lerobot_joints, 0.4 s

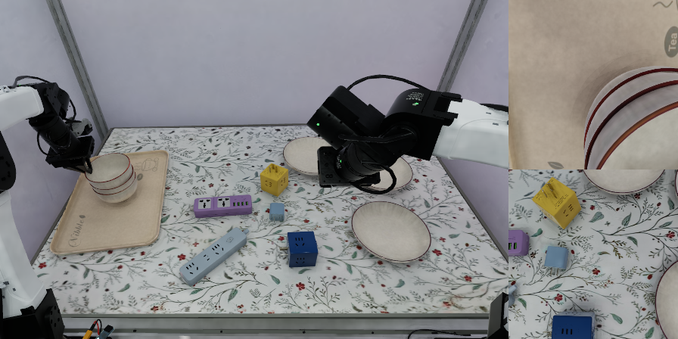R joints 59 89 86 -59 26 48, 256 -125 234, 59 12 -80, 9 -99 -8, 44. L joints 13 114 96 -62 6 5, 416 475 111, 20 -6 -98, 12 -99 9, 7. Camera -199 12 654, 75 3 -66, 1 -100 -2
{"right_j1.pos": 58.6, "right_j2.pos": 89.2, "right_j3.pos": 86.1, "right_j4.pos": -59.4, "right_j5.pos": 26.0, "right_j6.pos": 48.3, "right_grip.pos": 47, "left_j1.pos": 12.7, "left_j2.pos": 113.9, "left_j3.pos": 96.0, "left_j4.pos": -61.6, "left_j5.pos": 6.0, "left_j6.pos": 4.7, "left_grip.pos": 7}

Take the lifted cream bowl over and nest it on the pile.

{"right_j1.pos": 58.6, "right_j2.pos": 89.2, "right_j3.pos": 86.1, "right_j4.pos": -59.4, "right_j5.pos": 26.0, "right_j6.pos": 48.3, "right_grip.pos": 46, "left_j1.pos": 12.7, "left_j2.pos": 113.7, "left_j3.pos": 95.6, "left_j4.pos": -60.7, "left_j5.pos": 6.1, "left_j6.pos": 4.7, "left_grip.pos": 32}
